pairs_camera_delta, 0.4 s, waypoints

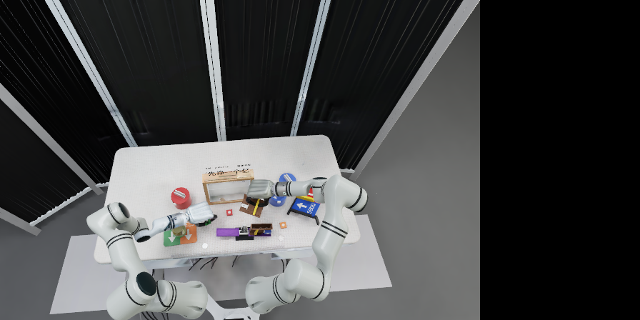R 72 192 1154, -8 87 49, -96 -20 20, 7, tips -13 101 101, -31 110 130, -29 87 77, -41 86 60, -60 81 54. L -146 283 1235, 27 73 63, 90 -42 9, 25, tips 16 94 111, 42 116 138, 36 84 80, 49 85 63, 64 81 53. Camera 1233, -1 -55 -83

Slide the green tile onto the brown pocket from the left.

R: position x=+0 y=+0 z=-1 rotation rx=+0.0 ry=+0.0 rz=+0.0 grip=-7 thumb thumb_x=+0 thumb_y=+0 thumb_z=+1 index index_x=+0 index_y=-1 index_z=+0 little little_x=+0 little_y=+0 little_z=+0 | L: position x=+4 y=-4 z=-2 rotation rx=-13.1 ry=+1.0 rz=-10.1 grip=-25 little little_x=+0 little_y=+0 little_z=+0
